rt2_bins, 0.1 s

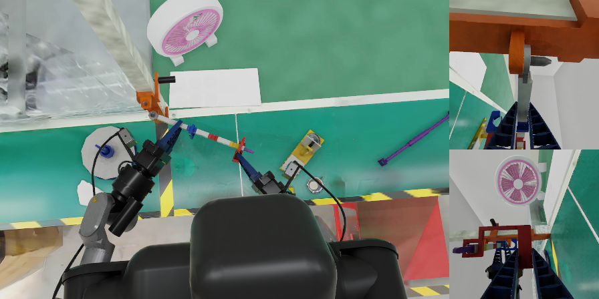R 278 -51 108, 83 56 -1, -3 1 -100, 18. L 365 102 182, 77 -63 -1, 6 6 100, 14. Camera 129 3 1147, 17 -1 -99, -8 -100 0

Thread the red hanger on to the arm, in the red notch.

0 129 129 128 128 128 128 255 128 128 128 128 128 128 255
